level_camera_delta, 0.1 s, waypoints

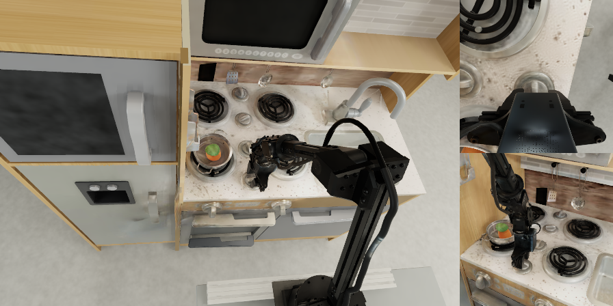R 170 670 315, 2 100 0, 24 0 -97, 31. Camera 767, 14 86 49, 99 -16 0

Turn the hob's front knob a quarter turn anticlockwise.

R500504502500501501495
